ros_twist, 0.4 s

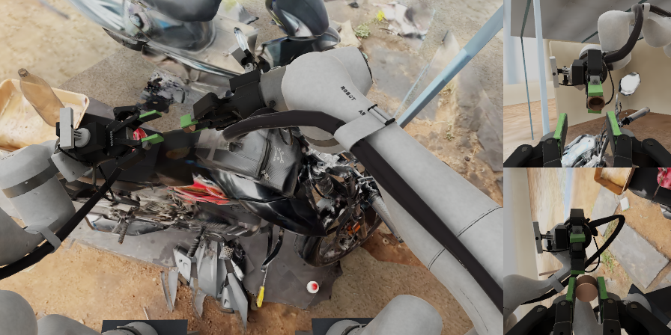R 437 103 1308, -8 90 -43, 18 -41 -90, 29. L 441 180 1289, 12 -92 37, -99 -16 -7, 50. Camera 72 1 1928, 40 -3 -92, -1 -100 2

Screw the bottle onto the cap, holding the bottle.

right_twist: {linear: {x: 0.017, y: -0.026, z: 0.004}, angular: {x: -0.20, y: -0.23, z: 0.26}}
right_gripper: {position: 0.000}
left_twist: {linear: {x: 0.039, y: 0.107, z: -0.057}, angular: {x: 0.06, y: 0.06, z: 0.32}}
left_gripper: {position: 0.058}
